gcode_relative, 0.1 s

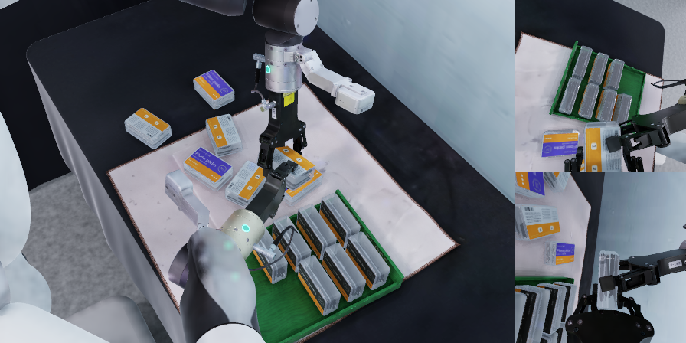R 468 -56 161, 81 53 -24, 24 8 97, 29. L 479 -25 158, -16 -34 -93, -92 -28 26, 66. Camera 141 -550 932, 30 54 -79, 88 -48 0

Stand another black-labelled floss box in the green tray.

T1 G91 G1 X-0.6 Y-1.9 Z-4.1 A0.1 B0.1 C-0.1 S0.0
T2 G91 G1 X1.4 Y2.8 Z5.8 A-0.1 B-0.1 C0.1 S69.4
